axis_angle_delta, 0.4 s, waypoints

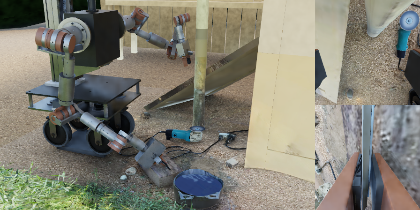R 447 -219 86, 56 46 -69, -53 -44 -73, 7. L 386 443 466, 29 0 -96, -1 -100 -1, 72. Camera 931 -1683 968, -31 89 -34, 94 33 0

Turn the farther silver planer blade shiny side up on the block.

right position: -0.6 -0.3 0.5; rotation: 0.56 0.19 0.81 0.5; gripper: 2.2
left position: -0.1 0.2 -0.1; rotation: 0.06 0.97 -0.22 0.1
